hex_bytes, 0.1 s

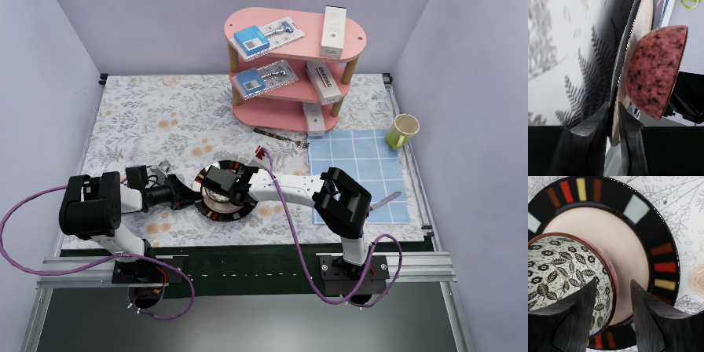R -56 912 416, 6 80 60, 84 29 -46, 34. L -191 952 411, 82 40 40, 35 -92 18, 9. Camera 970, 2 89 46, 100 -2 0

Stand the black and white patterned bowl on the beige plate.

8037FD7F28008008009AB800800800800800800FFF
